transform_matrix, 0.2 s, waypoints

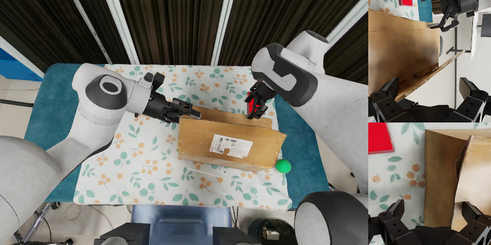R 574 -258 167, -22 27 -94, -96 11 25, 85. L 466 -24 301, -12 -86 -50, -7 -49 87, 85. Camera 244 -14 848, 36 2 -93, 4 -100 0
right matrix: -0.169 -0.962 -0.216 0.574 -0.956 0.107 0.274 -0.258 -0.241 0.253 -0.937 0.167; gripper: 0.085
left matrix: 0.990 -0.072 -0.120 0.466 -0.140 -0.494 -0.858 -0.024 0.002 0.867 -0.499 0.301; gripper: 0.085

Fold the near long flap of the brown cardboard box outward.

right matrix: -0.167 -0.963 -0.210 0.577 -0.956 0.105 0.275 -0.259 -0.243 0.247 -0.938 0.163
left matrix: 0.990 -0.068 -0.121 0.422 -0.139 -0.494 -0.858 -0.018 -0.002 0.867 -0.498 0.325
